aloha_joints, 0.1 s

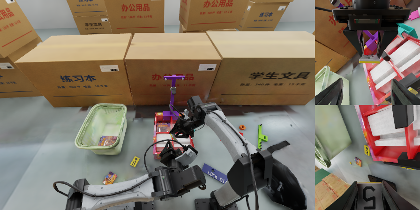R joints 15 93 87 -71 -41 37, 287 -8 218, -2 68 -73, -31 -70 -64, 33. L joints -78 61 50 -41 -66 -5, 197 5 251, 95 -7 -31, -27 -71 -65, 62. Camera -71 69 822, 68 1 -73, -1 -100 -2
[-1.370, 1.056, 0.873, -0.711, -1.154, -0.087, 0.63, 0.266, 1.627, 1.516, -1.246, -0.719, 0.653, 0.34]

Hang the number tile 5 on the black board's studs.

[-1.370, 1.056, 0.873, -0.711, -1.154, -0.087, 0.63, 0.265, 1.616, 1.514, -1.234, -0.716, 0.651, 0.23]
